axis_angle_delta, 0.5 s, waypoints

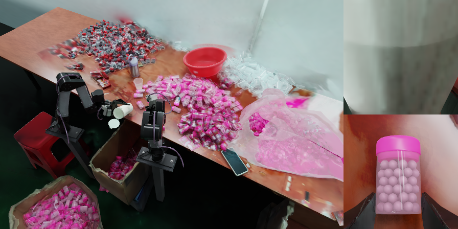R 264 -172 41, 57 64 -51, 72 -69 -7, 37. L 237 -17 66, 3 -100 -9, -60 5 -80, 63. Camera -550 -580 1155, 60 19 -78, 31 -95 0

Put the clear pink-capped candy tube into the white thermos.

right position: -4.3 1.9 10.7; rotation: -0.25 0.02 -0.97 7.8; gripper: 3.0
left position: 0.0 -0.1 0.0; rotation: -0.90 -0.23 -0.36 0.4; gripper: 2.2
